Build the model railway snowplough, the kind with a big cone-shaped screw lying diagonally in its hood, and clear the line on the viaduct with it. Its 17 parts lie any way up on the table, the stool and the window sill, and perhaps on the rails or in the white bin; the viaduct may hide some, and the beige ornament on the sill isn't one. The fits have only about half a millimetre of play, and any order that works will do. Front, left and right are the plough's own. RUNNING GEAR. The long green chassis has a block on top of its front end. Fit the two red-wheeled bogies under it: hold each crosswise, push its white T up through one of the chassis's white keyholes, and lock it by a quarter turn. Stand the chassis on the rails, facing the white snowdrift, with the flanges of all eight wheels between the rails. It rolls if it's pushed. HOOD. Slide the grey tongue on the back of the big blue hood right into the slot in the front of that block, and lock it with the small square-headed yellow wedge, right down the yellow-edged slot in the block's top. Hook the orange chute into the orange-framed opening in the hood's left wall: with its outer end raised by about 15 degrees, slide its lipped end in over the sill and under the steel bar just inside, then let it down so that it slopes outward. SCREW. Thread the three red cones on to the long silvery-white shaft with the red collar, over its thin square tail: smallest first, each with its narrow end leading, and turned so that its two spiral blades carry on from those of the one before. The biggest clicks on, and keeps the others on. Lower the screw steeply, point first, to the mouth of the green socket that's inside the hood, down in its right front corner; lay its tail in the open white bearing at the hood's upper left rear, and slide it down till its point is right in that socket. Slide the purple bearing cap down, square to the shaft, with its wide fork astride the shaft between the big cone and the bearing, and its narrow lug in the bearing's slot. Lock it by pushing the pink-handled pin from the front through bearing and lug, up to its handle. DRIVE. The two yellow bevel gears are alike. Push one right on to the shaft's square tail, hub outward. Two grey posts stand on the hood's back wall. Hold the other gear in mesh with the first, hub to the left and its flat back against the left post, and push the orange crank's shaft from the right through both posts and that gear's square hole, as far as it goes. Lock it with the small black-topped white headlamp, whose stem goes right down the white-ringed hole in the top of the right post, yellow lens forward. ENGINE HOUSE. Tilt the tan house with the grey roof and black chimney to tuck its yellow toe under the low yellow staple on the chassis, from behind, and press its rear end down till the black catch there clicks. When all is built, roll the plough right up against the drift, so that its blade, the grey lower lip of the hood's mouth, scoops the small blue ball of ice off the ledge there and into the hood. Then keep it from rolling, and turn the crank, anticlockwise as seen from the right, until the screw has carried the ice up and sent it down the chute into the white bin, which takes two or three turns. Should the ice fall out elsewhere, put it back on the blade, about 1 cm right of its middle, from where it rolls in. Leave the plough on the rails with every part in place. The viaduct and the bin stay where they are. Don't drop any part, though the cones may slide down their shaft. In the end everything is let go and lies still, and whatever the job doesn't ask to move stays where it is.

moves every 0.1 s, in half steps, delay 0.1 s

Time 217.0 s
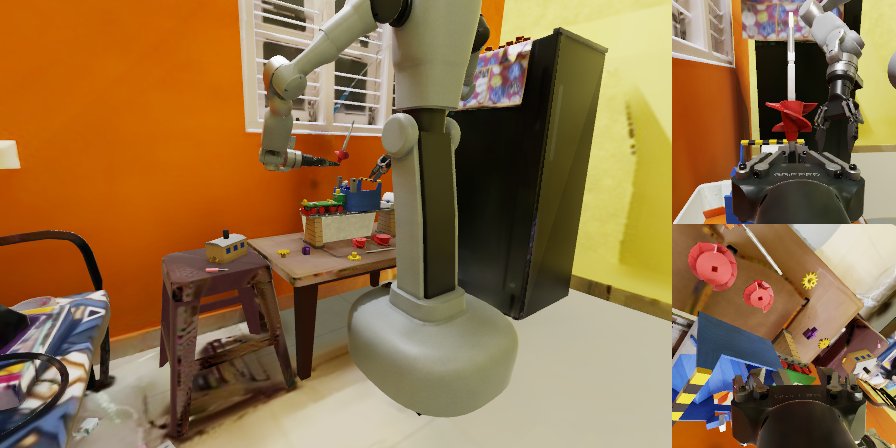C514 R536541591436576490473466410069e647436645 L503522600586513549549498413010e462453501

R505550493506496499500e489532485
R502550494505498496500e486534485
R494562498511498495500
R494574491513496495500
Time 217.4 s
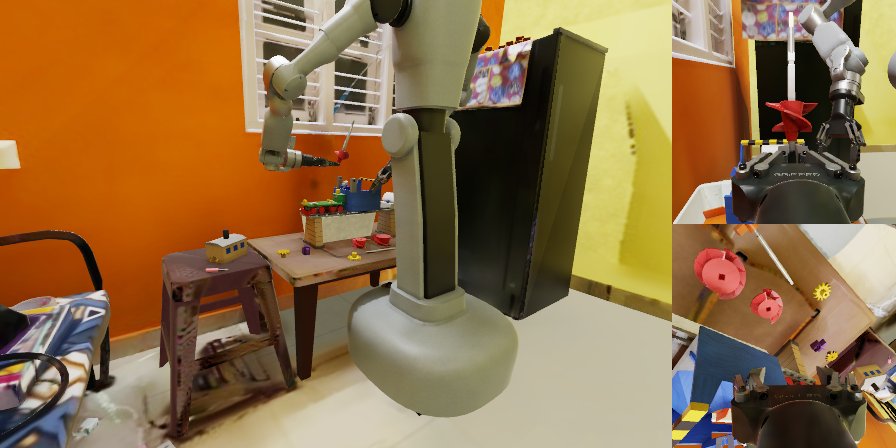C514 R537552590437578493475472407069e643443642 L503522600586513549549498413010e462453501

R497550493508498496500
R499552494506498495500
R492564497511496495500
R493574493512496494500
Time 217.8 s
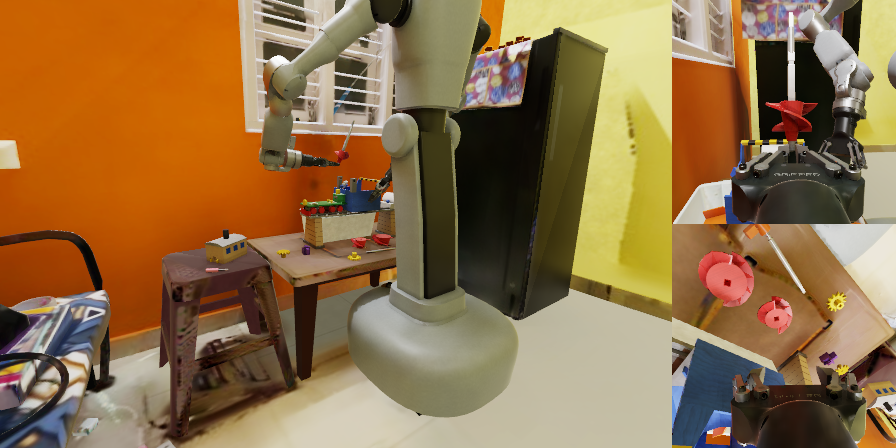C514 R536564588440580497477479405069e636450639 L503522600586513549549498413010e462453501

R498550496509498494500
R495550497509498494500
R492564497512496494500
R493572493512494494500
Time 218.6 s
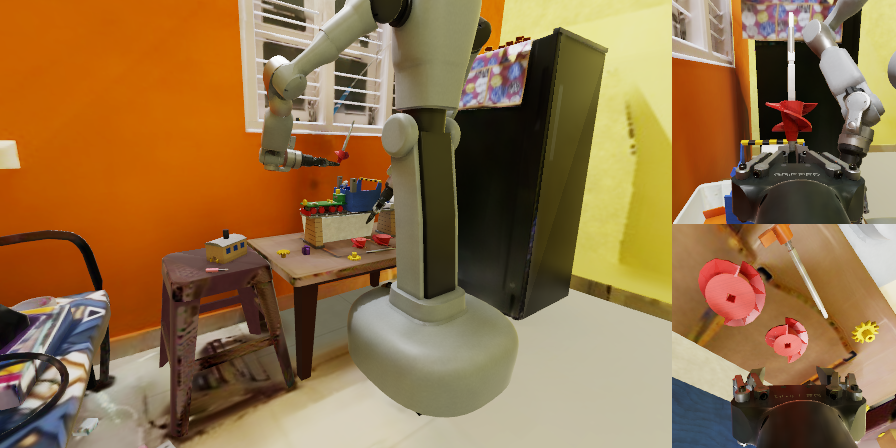C514 R533586587446584505480493402069e624463629 L503522600586513549549498413010e462453501

R496530499505498496500
R497524498
R498520499504500498500
R500518497
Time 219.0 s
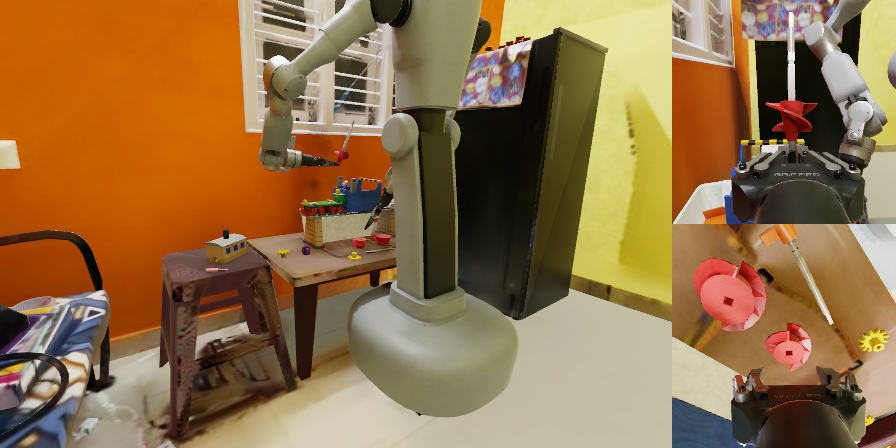C514 R533592587448585508481497402069e620466626 L503522600586513549549498413010e462453501

R496516495503498500500
R497516498
R498516499503498500500
R500510497e505510486
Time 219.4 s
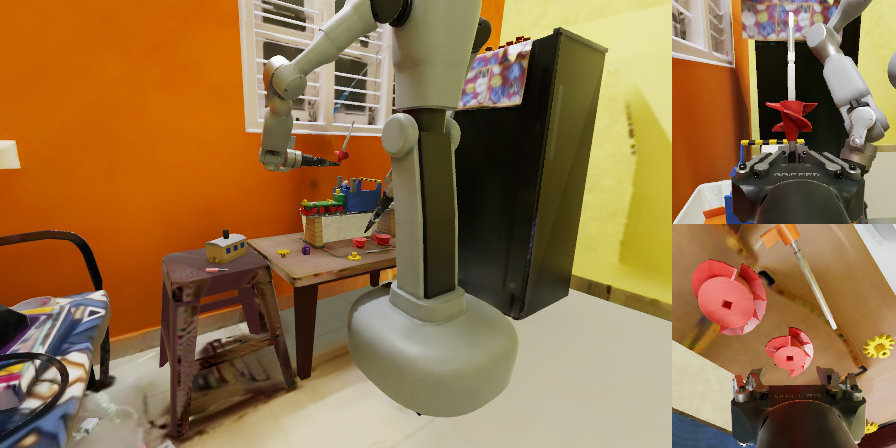C514 R532595586448585509481499402069e619468624 L503522600586513549549498413010e462453501

R500504497e509508491
hold
hold
hold
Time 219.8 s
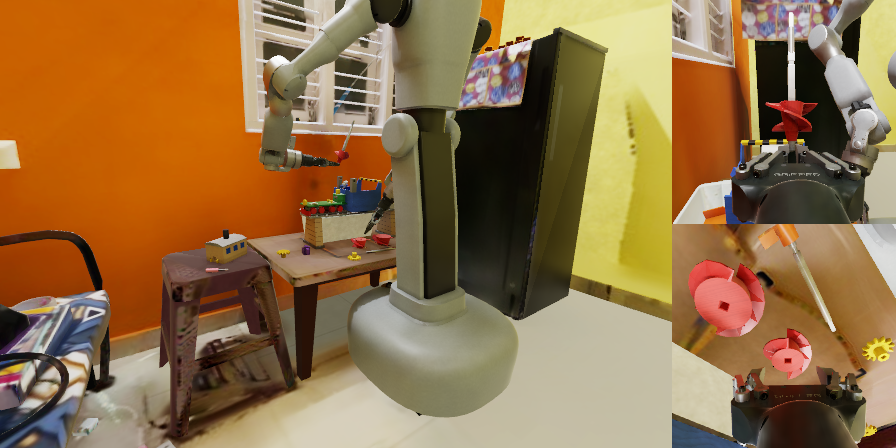C514 R532596586448585509482500402069e619469622 L503522600586513549549498413010e462453501

hold
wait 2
R492516501
R485528504
R483524503
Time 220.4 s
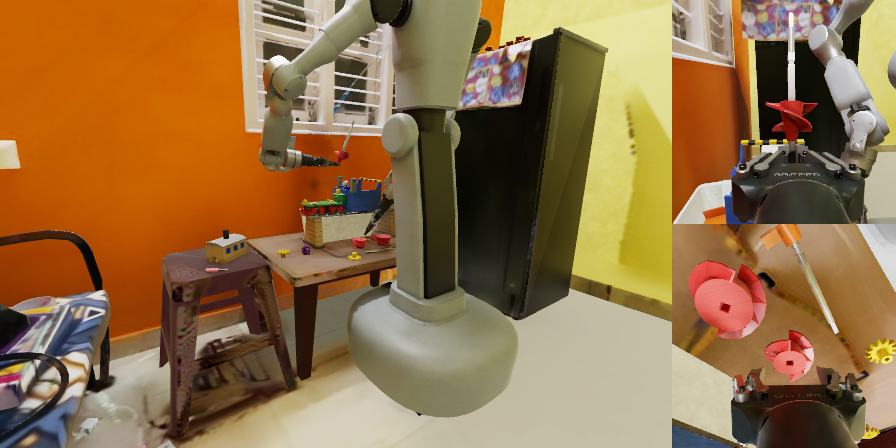C514 R532598586448585509482500402069e619470621 L503522600586513549549498413010e462453501

R484520501
R487518501
R487514501
R489512502e503512482
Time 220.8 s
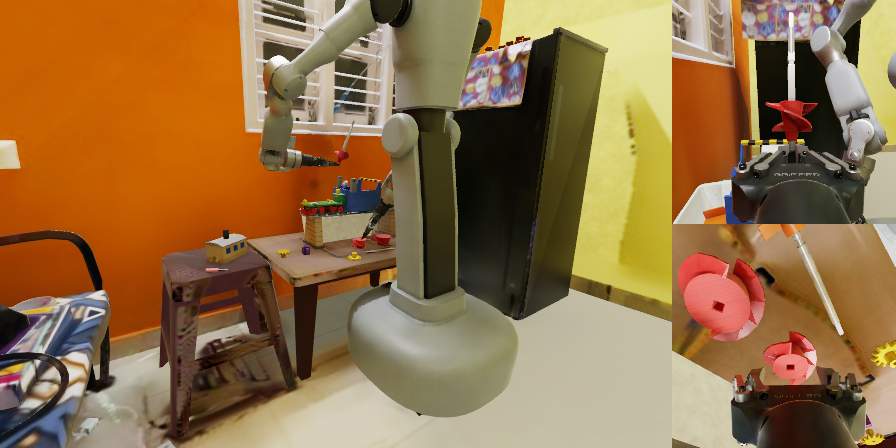C514 R529602587448585509482500402069e616472618 L503522600586513549549498413010e462453501

R488510499e506512482
R492512497
R491512499
R488508499
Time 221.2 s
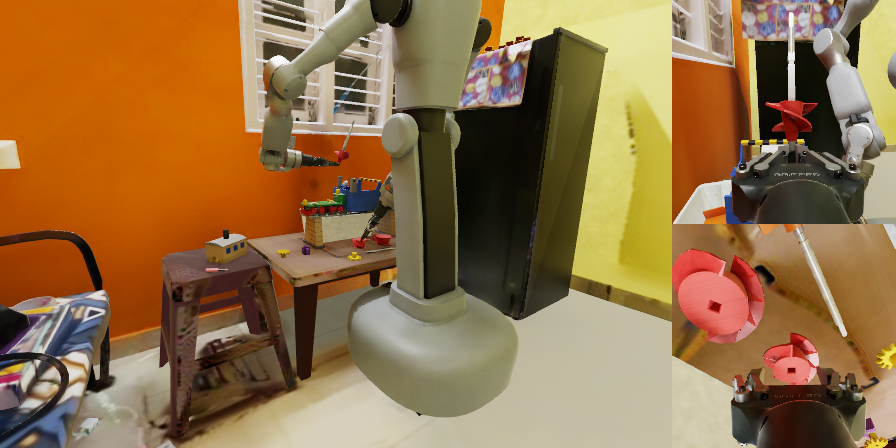C514 R528605587448585509482500402069e616473615 L503522600586513549549498413010e462453501

R491502499
R494500498
R495498497
R495498497
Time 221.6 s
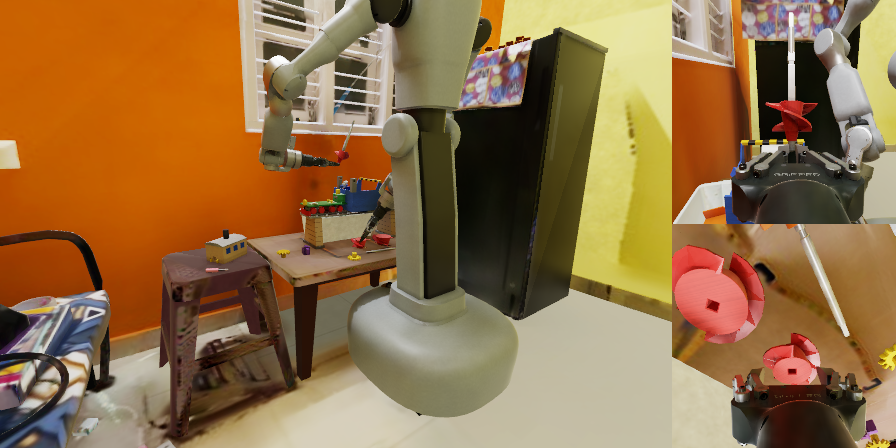C514 R527606587448585510482500402069e615474614 L503522600586513549549498413010e462453501

R495498497
R495498497
R495498497
R495498497
R497498498
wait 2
R498500499500500500460
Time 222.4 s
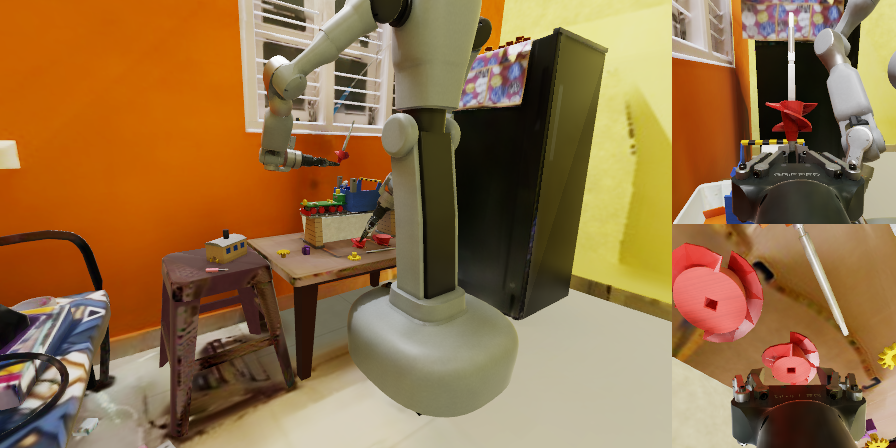C514 R527606587448585509482500402069e615474614 L503522600586513549549498413010e462453501

R498500499500500500460
R498500499500500500460
R500500500500500500460
R500500500500500500460
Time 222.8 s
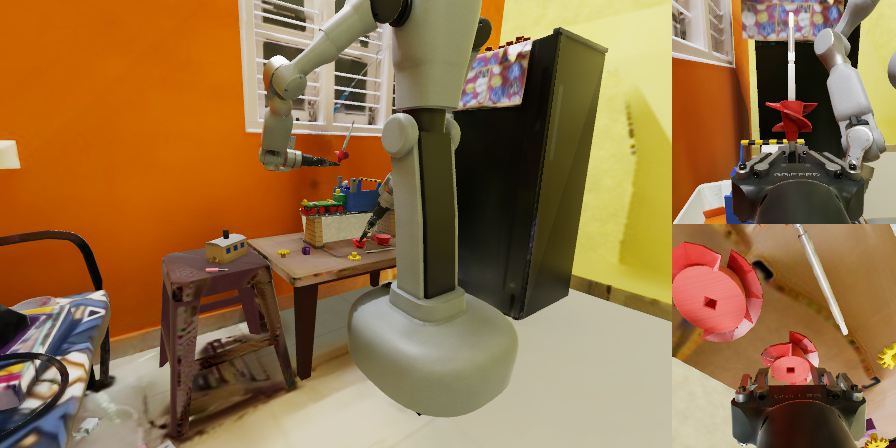C514 R527606587448585509482500402052e615474614 L503522600586513549549498413010e462453501

R500500500500500500460
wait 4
L504506501501494498491e506506492
L513524502497482493491e517516473
L521548495494468488491e532526452
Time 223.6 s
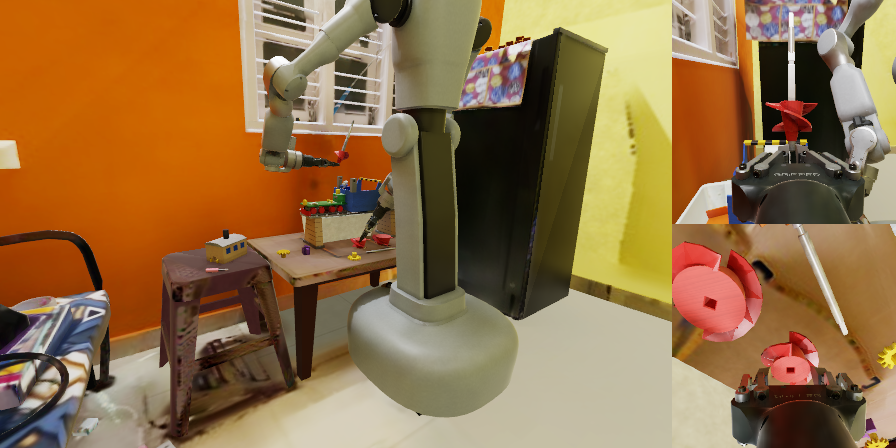C514 R527606587448585509482500402052e615474614 L503523601584512553553498415010e463454499

L521560488493458485491e541530436
L517562480490456486491e544526431
L509550477491462489491e540518437
L503528482495476494491e527510458
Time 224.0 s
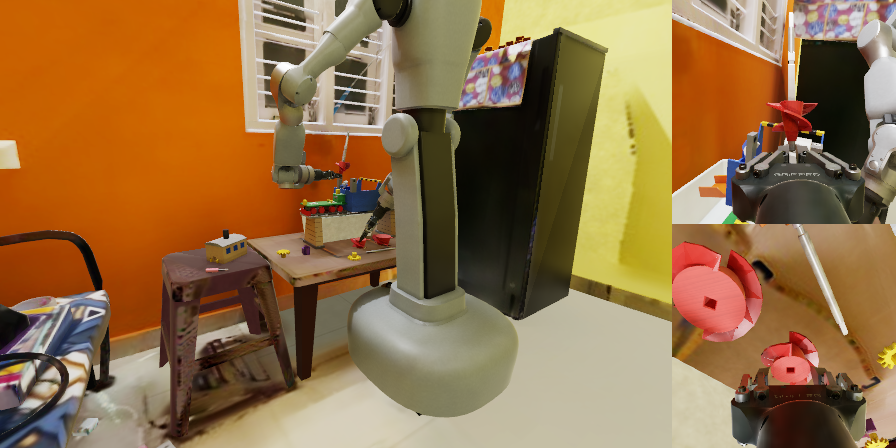C514 R527606587448585509482500402052e615474614 L506536598566509575575488435010e470459488

L500508493498490499491e510502483
L498496503
hold
hold
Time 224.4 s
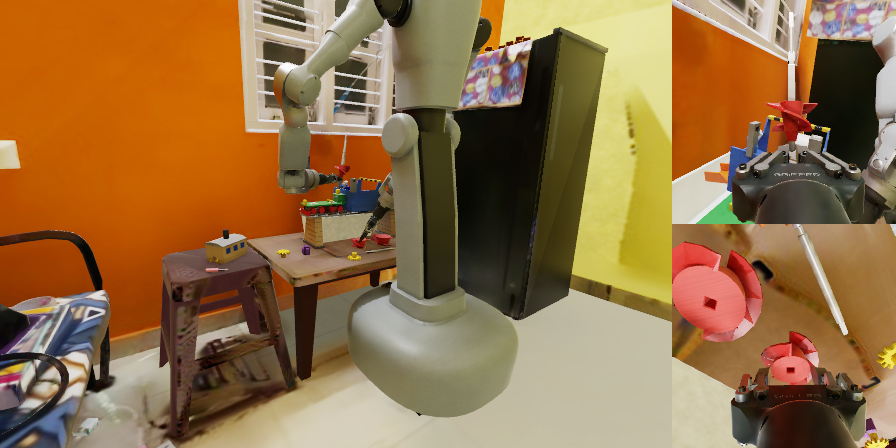C514 R527606587448585509482500402052e615474615 L506538597560509579580485441010e473460483

hold
R500474500
R500448500
R503426502497500500490
R508418503
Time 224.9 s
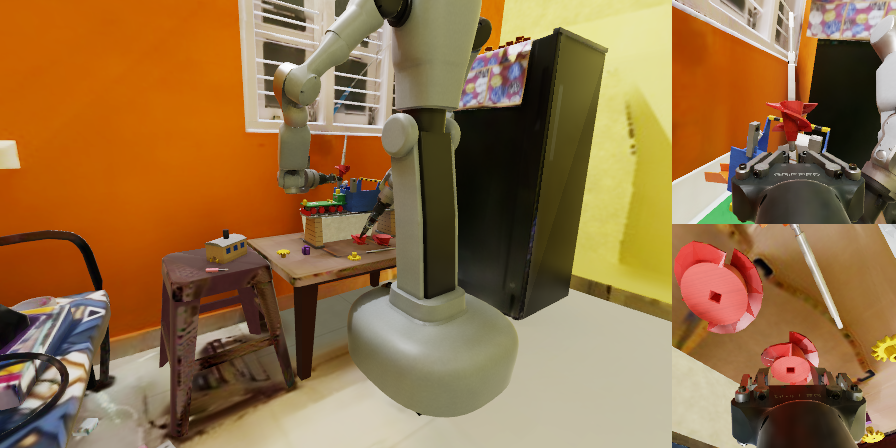C514 R527599587449585509482500402052e618471618 L506538597560509579580485441010e473460483

R515402503494504501490e556466545
R521392498493504500490e565462544
R526382499490504500490
R523378499490504500490
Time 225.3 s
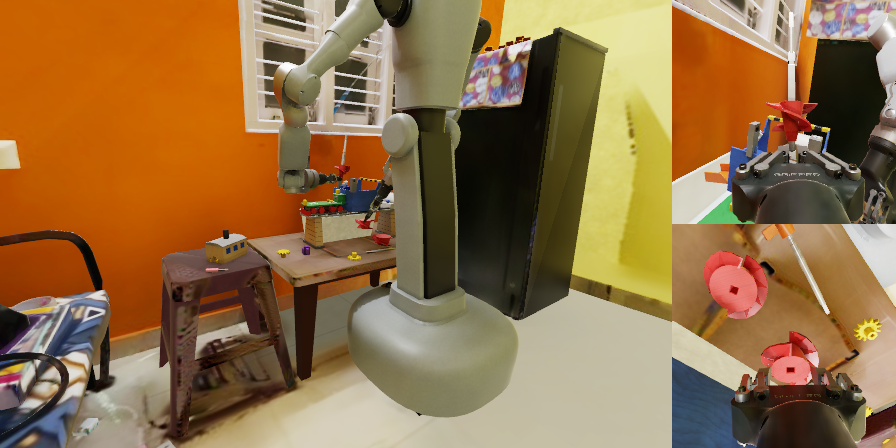C514 R532580587450586507480496402052e628464627 L506538597560509579580486441010e473460483

R523378506492506501490
R521378505490506503490
R522382518486506502490
R518386530484508501490
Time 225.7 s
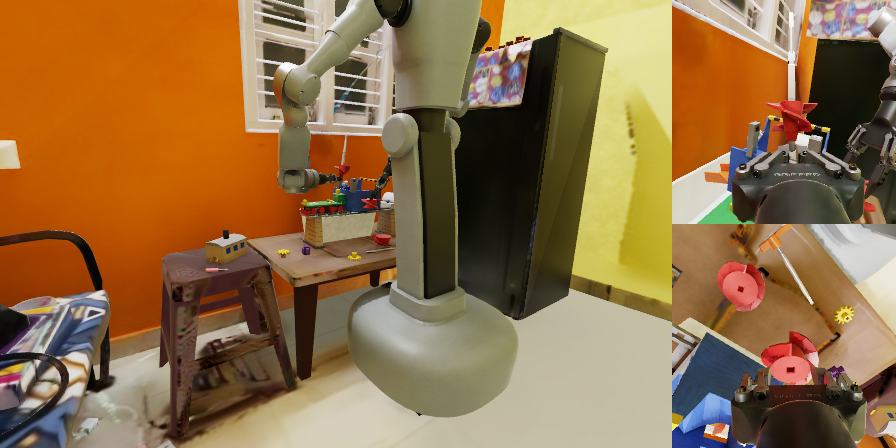C514 R538557587451587502476489404052e640453635 L506538597560509579580486441010e473460483

R513388551483512503490e577434520
R509390556479514505490e580430512
R506392568480516503490
R501392572483516503490
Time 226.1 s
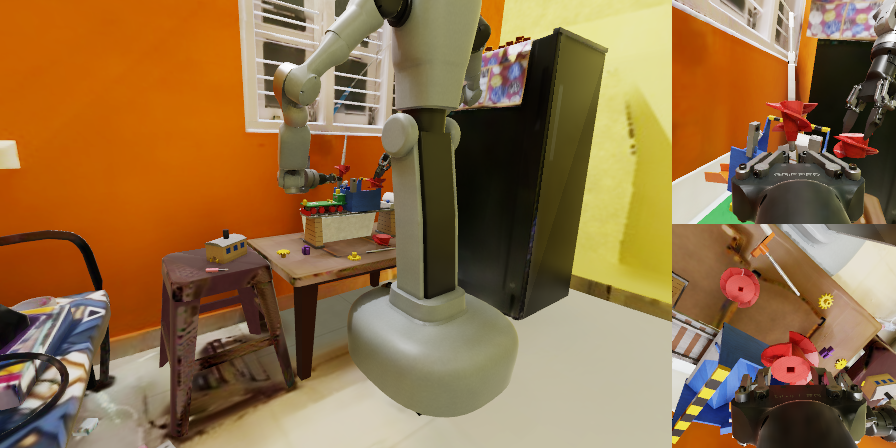C514 R542536596450587493467474409052e654440640 L506538597560509579580486441010e473460483

R490390566486518502490
R483392562488518499490
R469390554494516498490
R460388553497518498490
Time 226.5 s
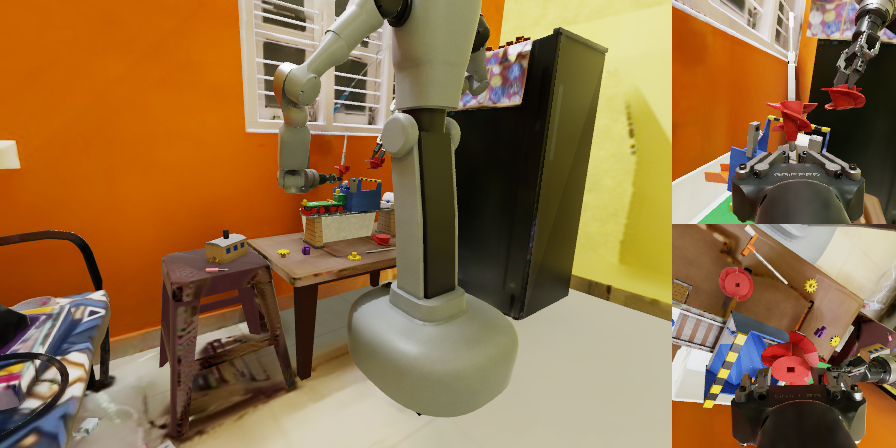C514 R541515607451586489455464418052e660429642 L506538597560509579580486441010e473460483

R445390542498514499490
R436394538502512501490
R426400535505510503490
R421404532507508505490
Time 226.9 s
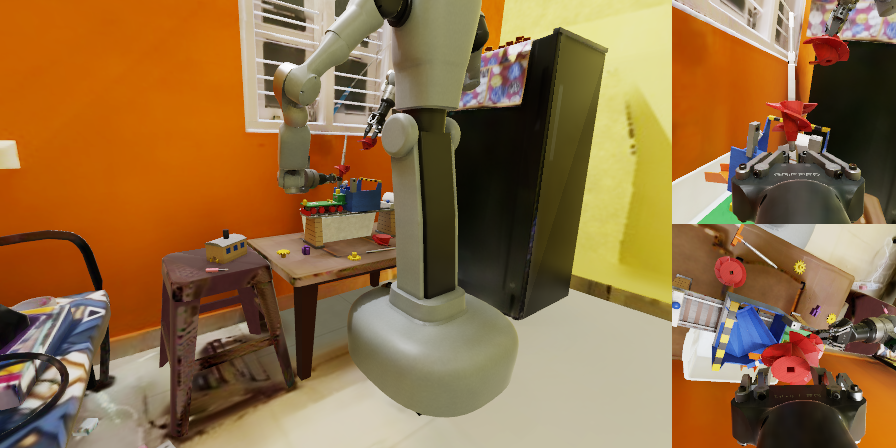C514 R531494615452587492445463425052e652423648 L506538597560509579580486441010e473460483

R419406531505508503490
R419406531506510502490
R432434523506508502490
R451464510505504503490
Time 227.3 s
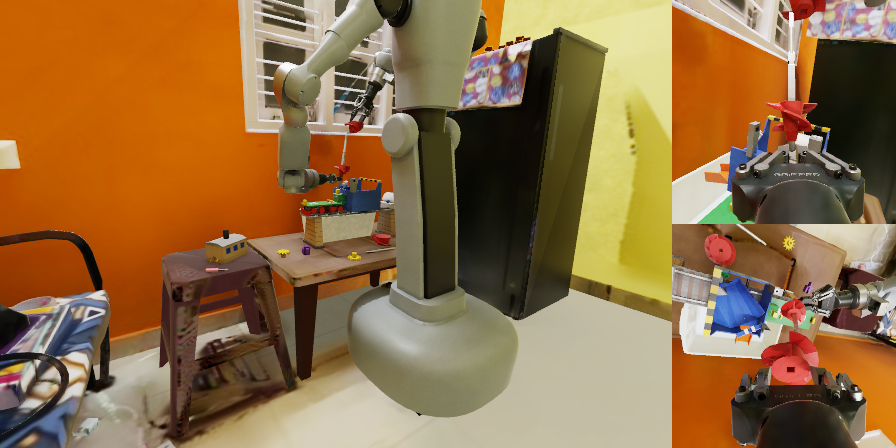C514 R516477620451587498441465427052e637418653 L506538597560509579580486441010e473460483

R474484506
R484498501
R491510499
R496516495
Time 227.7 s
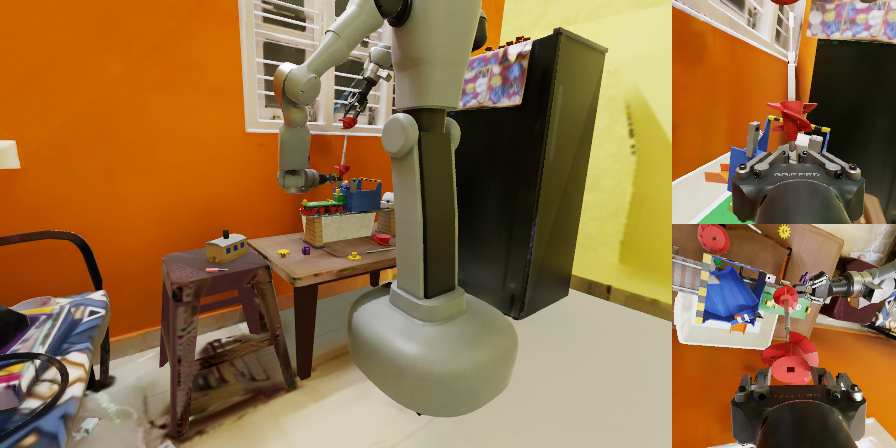C514 R510475620450587500440466427052e631417654 L506538597560509579580486441010e473460483

R499516494
R498514496
R499514494
R499514494e497496500
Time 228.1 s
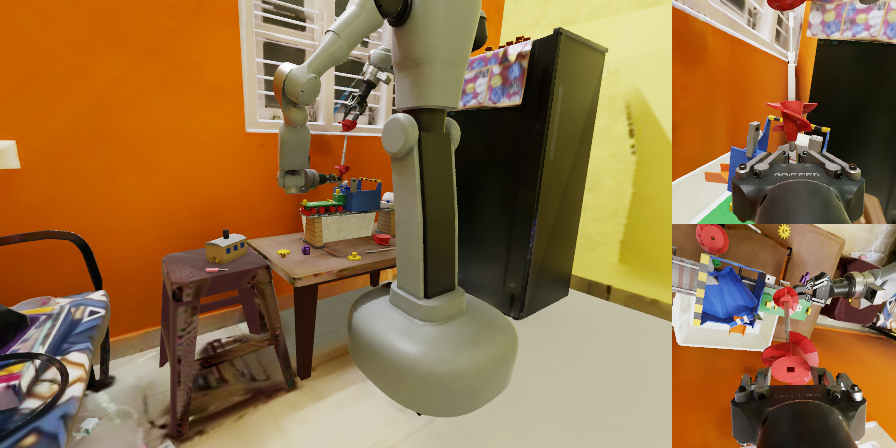C514 R510477619450587500440466428052e630419654 L506538597560509579580486441010e473460483

R498508496e499494502
hold
R498498503
R499498504
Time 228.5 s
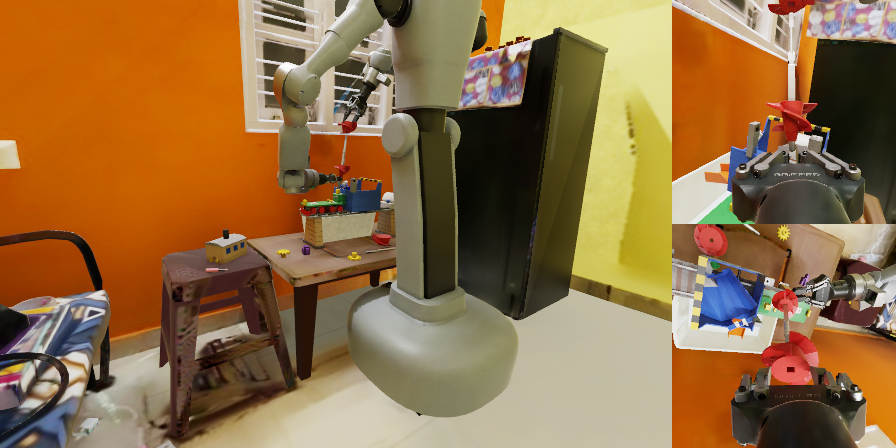C514 R510479618450587500440466428052e630419654 L506538597560509579580486441010e473460483

R499498504
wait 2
R500506500
R502514497502502501490
R503518492
R504518488
R501514491
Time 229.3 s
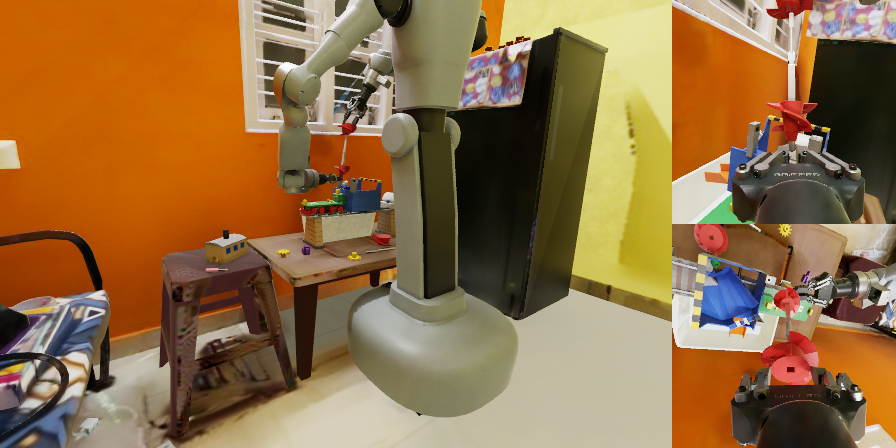C514 R510481618450586501440466428052e630420654 L506538597560509579580486441010e473460483

R500514490
R500514490
R500516490
R500520490
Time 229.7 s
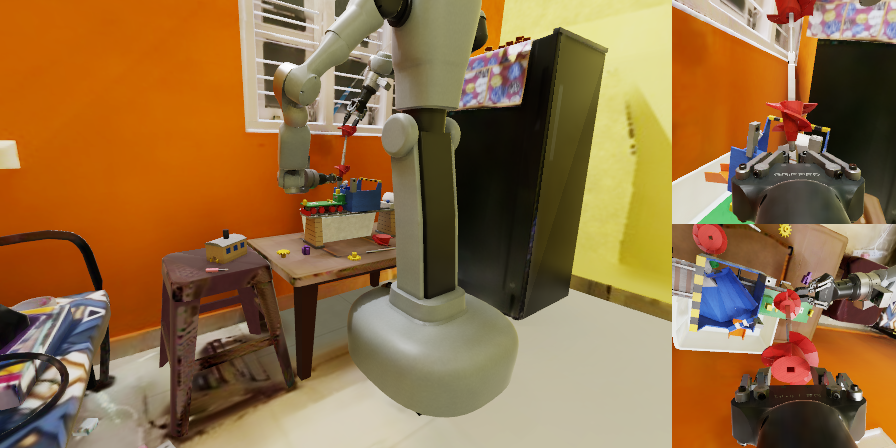C514 R510483617450586501440466428052e629421654 L506538597560509579580486441010e473460483

R498520489
R500516490
R500512493
R500512493
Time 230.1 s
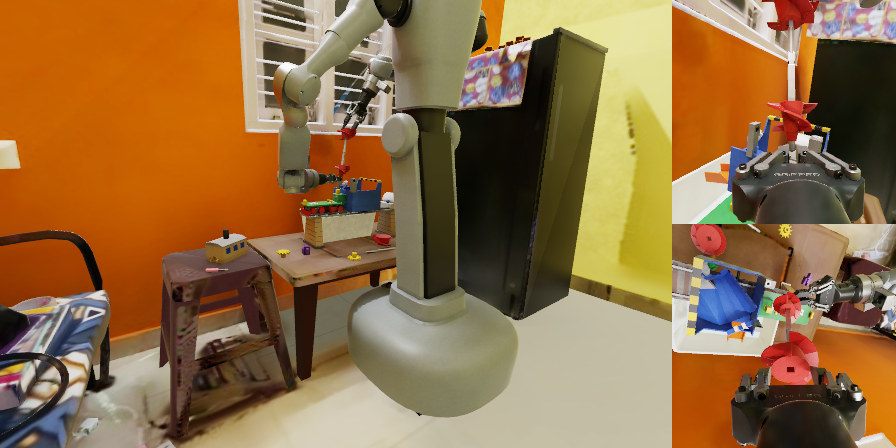C514 R509486616450586501440466428052e629423653 L506538597560509579580486441010e473460483

R499512492
R499512492
R499512494
R499512494
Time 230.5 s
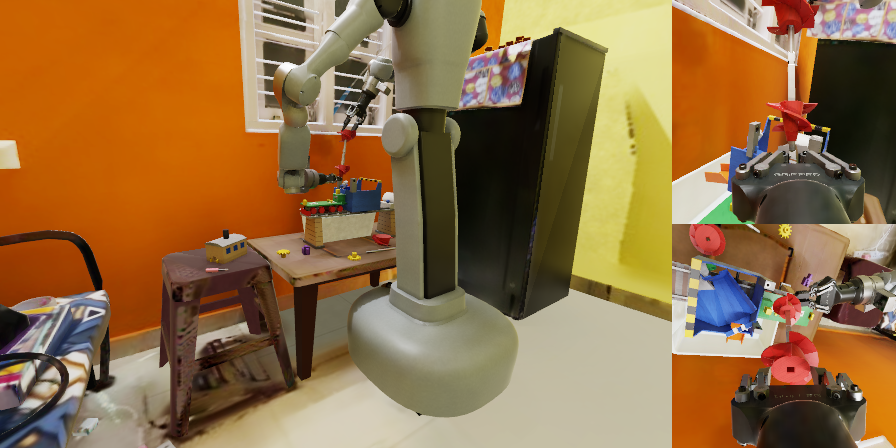C514 R509488615450586501440466428052e628424653 L506538597560509579580486441010e473460483

R501508496
R501506496
R501506496
R502506497
R503504495
R503504495
R502504497
R502504497
R503504495
R502504497
R502504497
R502504497
R502504497
R503498500
R503490502
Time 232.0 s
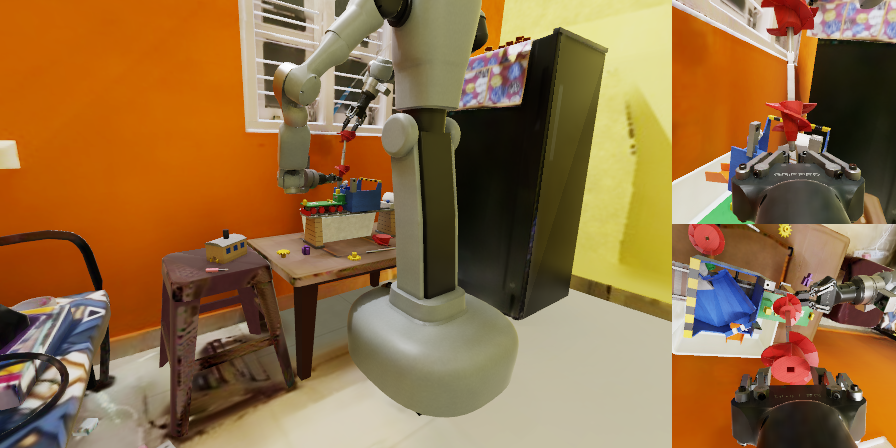C514 R509489615450586501440466428052e628424653 L506538597560509579580486441010e473460483

R501482508
R501476513 L497502498
R501474513 L498502499
R499474512
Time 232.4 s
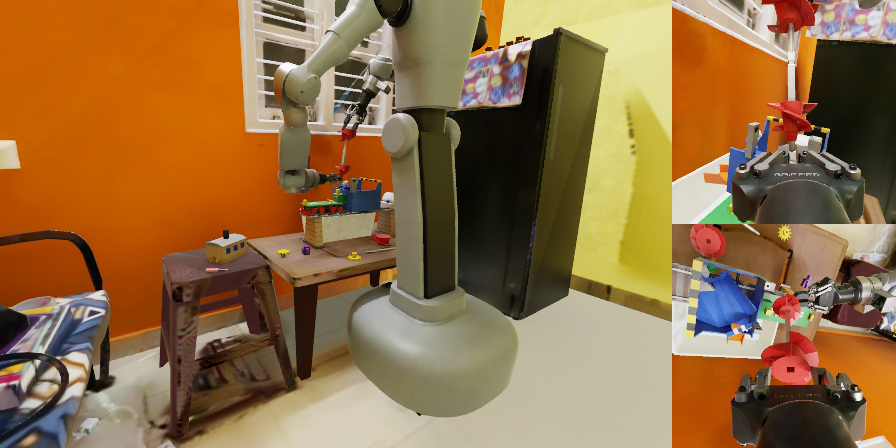C514 R510487616450587500440466428052e629423653 L506538597560509579580486441010e473460483

R498474513
R499476512
R501476513
R501476513
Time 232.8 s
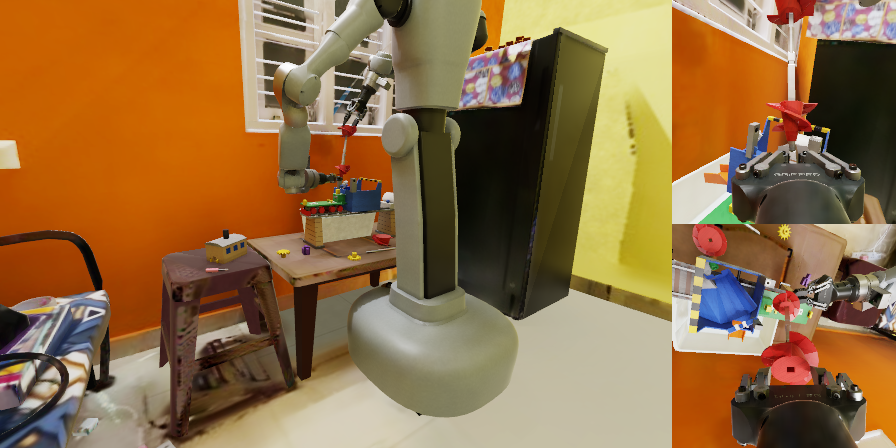C514 R510483617450587500440466428052e629421654 L506538597560509579580486441010e473460483

R499482509
R498490506
R499496504
R499496502
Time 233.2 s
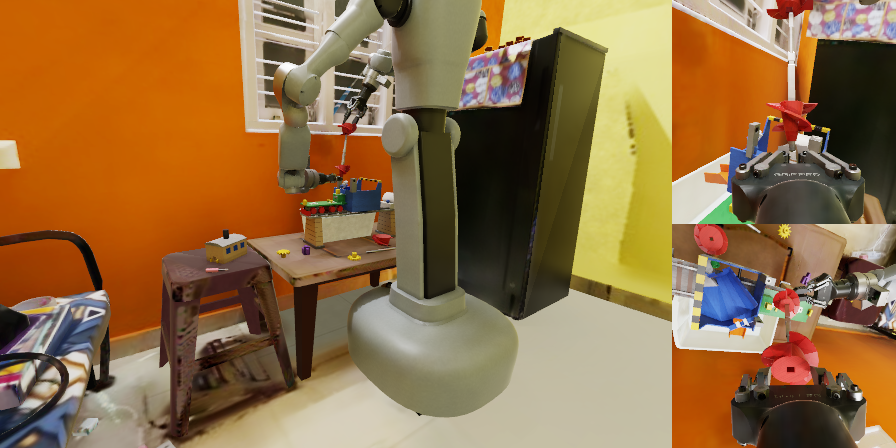C514 R510481618450587501440466428052e630419654 L506538597560509579580486441010e473460483

R498496503
R498494503
R499496504
R499496502
R499494502
R498494503
R498496503
R499496502
R499496502
R501500498
R502504494503502500490
R503508492
R500510490
R497510493
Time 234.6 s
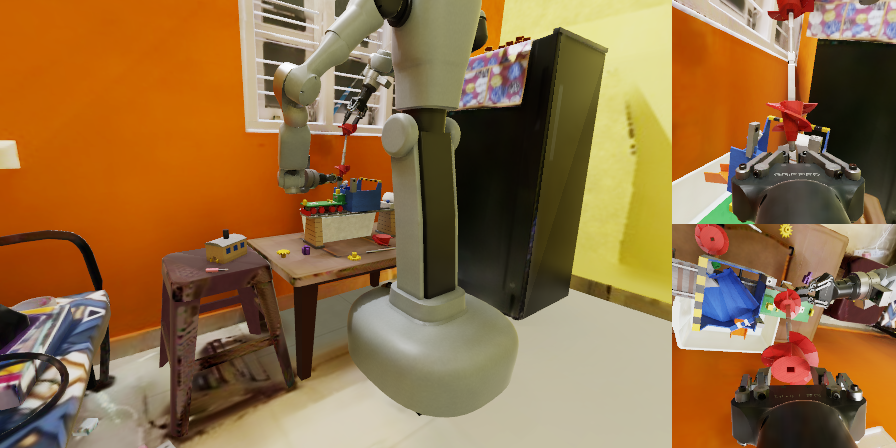C514 R510482618451587502439467428052e629420654 L506538597560509579580486441010e473460483

R497510493
R497512493
R497516493
R496518492
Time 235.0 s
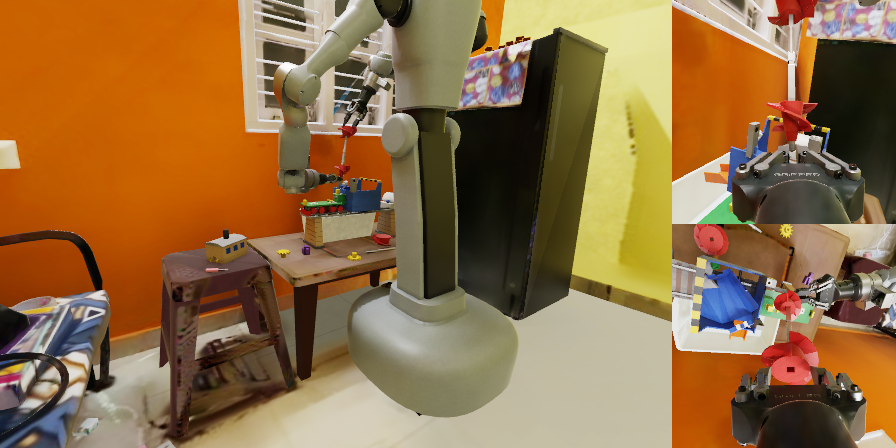C514 R510484617450587502439467428052e628421654 L506538597560509579580486441010e473460483

R497516493
R498510496
R498506496
R498506496
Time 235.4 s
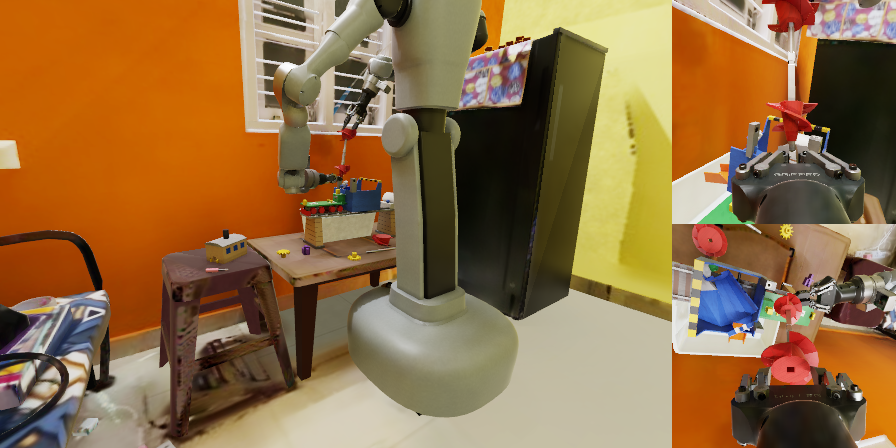C514 R510487616451587502439467428052e628423653 L506538597560509579580486441010e473460483

R498508496
R498508496
R498508496
R498508496
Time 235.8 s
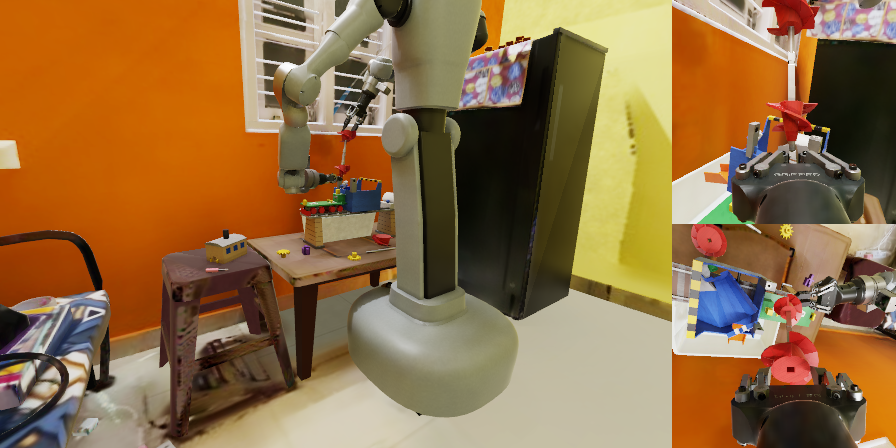C514 R509489615451587502439467428052e627424653 L506538597560509579580486441010e473460483

R498506496
R500504497
hold
hold
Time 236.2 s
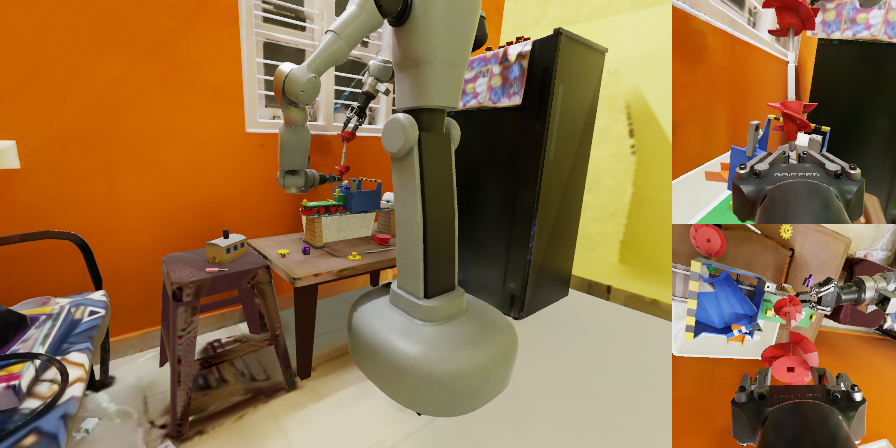C514 R509489614451587502439467428052e627424653 L506538596560510579580485442010e473460483

hold
R498510496
R496522492
R498528489
R498526489
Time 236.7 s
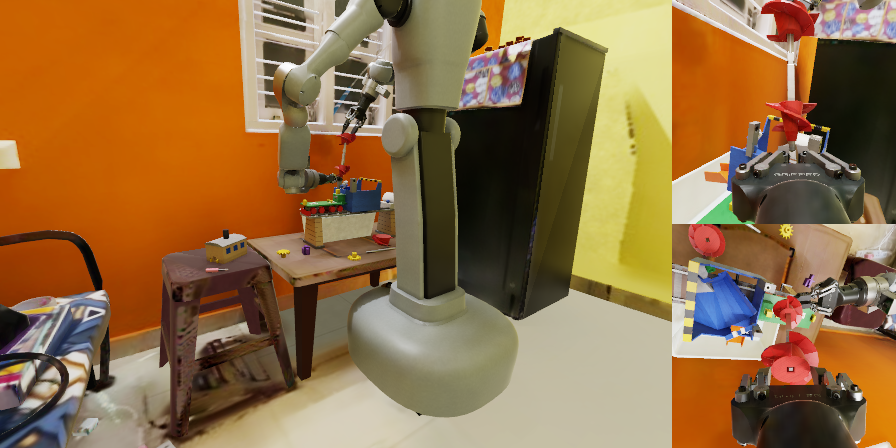C514 R509492614450587502439467428052e627426652 L506538597560510579580486441010e473460483

R497522490
R497520490
R497516493
R499512494
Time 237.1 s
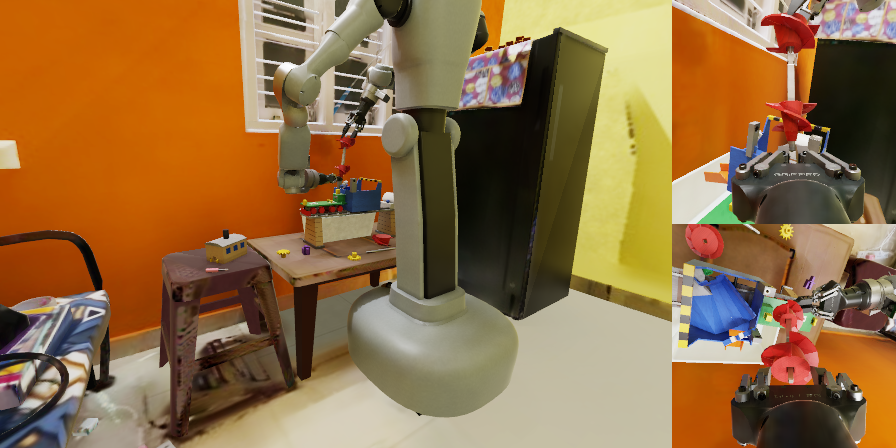C514 R508497612450587502439467428052e626428652 L506538597560509579580486441010e473460483

R498510496
R498510496
R497512493
R497512493
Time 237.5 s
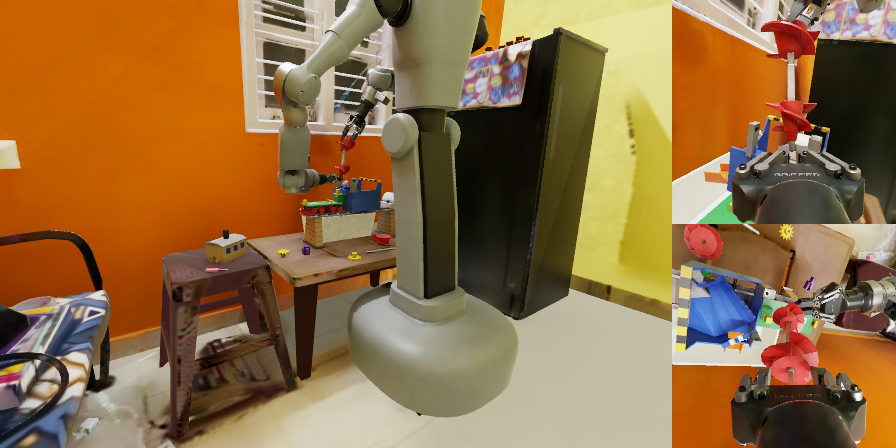C514 R508499611450587502439467428052e625429651 L506538597560509579580486441010e473460483

R497516493
R497520490
R497526488
R497528488
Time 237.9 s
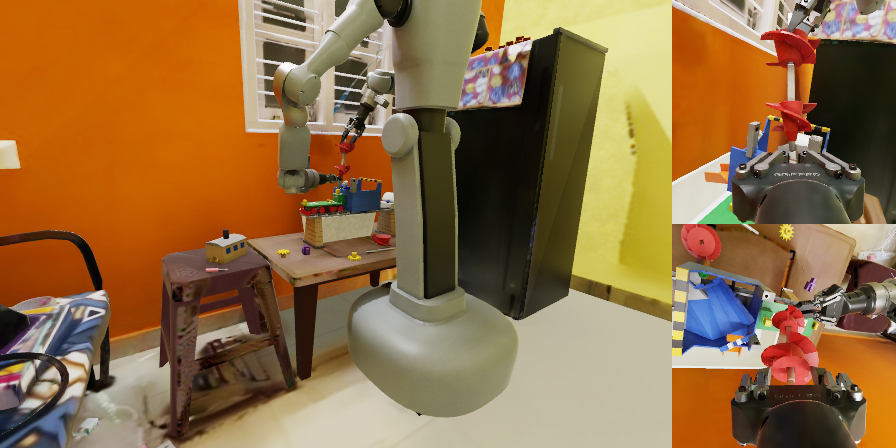C514 R508503610450587502439467428052e624431651 L506538597560509579580486441010e473460483

R497530488
R497532488
R497532488
R497528488
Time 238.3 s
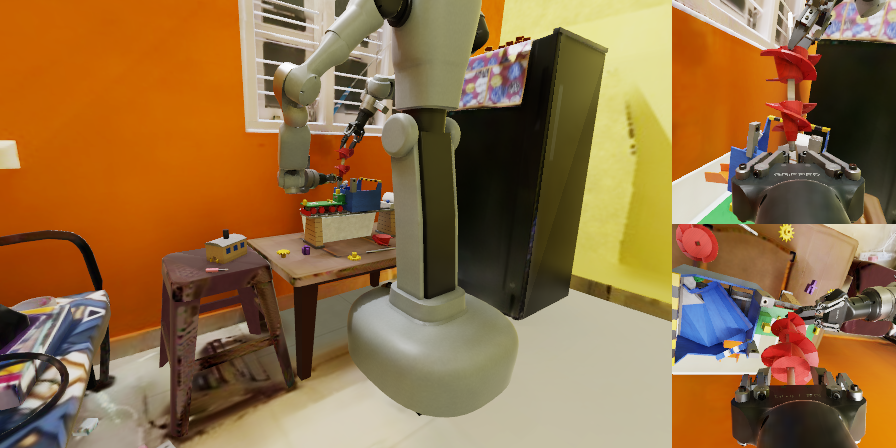C514 R507509607450587502439467428052e623434649 L506538597560509579580486441010e473460483

R497518493
R497514493
R497514493
R497516493
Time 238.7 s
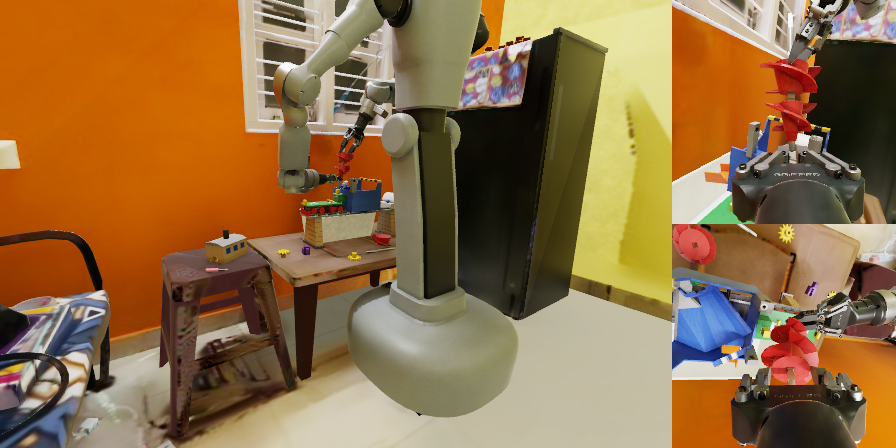C514 R506513606450587502439467428052e621436648 L506538597560509579580486441010e473460483

R498510496
R498508496
R498510496
R498508496
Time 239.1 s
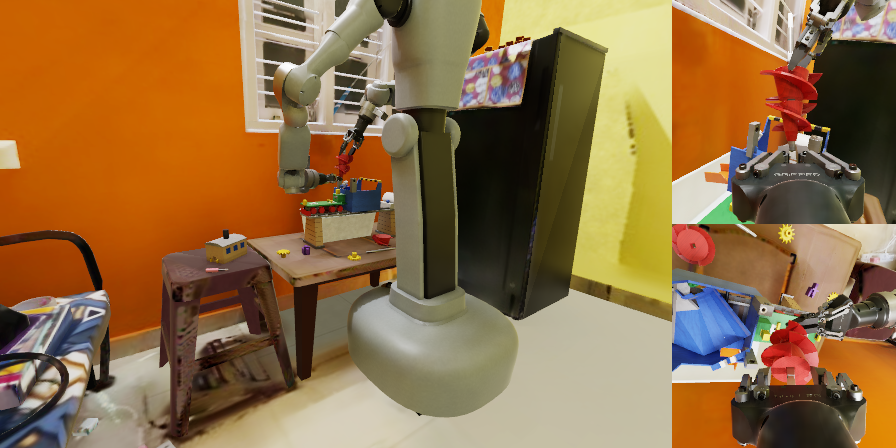C514 R506515605451587502439467428052e621438648 L506538597560509579580486441010e473460483

R498506496
R498506496
R500506497
R500504497
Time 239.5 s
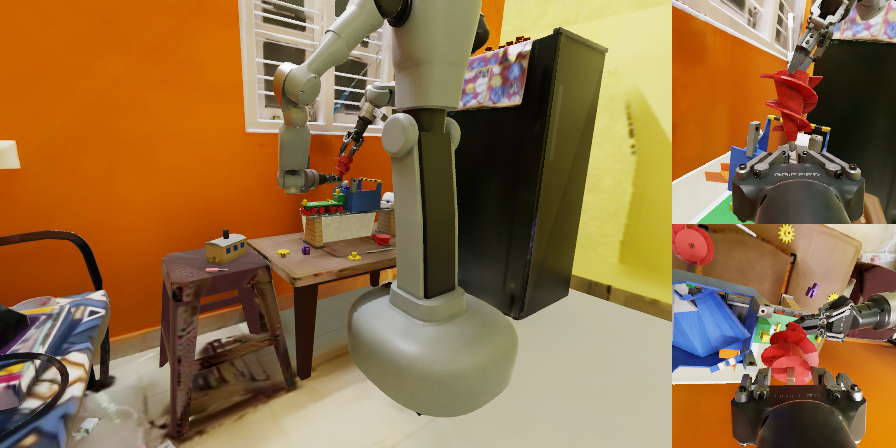C514 R506516604450587502439467428052e620438647 L506538597560510579580486442010e473460483

hold
hold
R500502500500498500514
R500502500500498500513
R501502498500500500511
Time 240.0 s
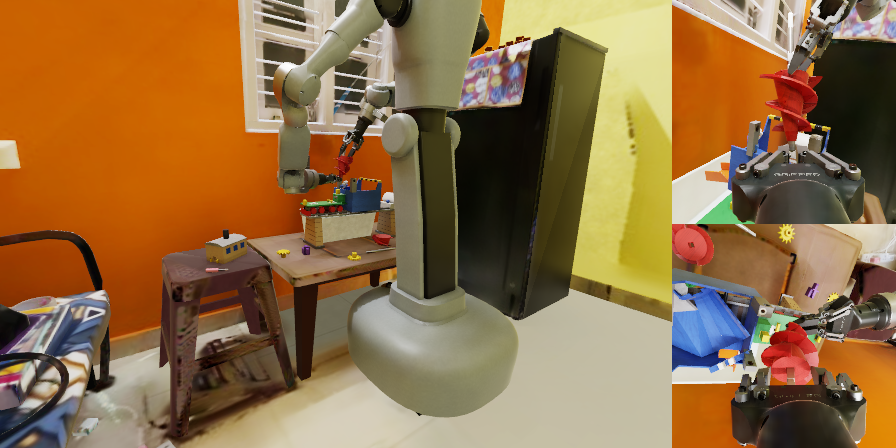C514 R506516604450587502439467428057e620438647 L506538597560509579580486441010e473460483

L496504499
L496504499
L496502499
L496502499
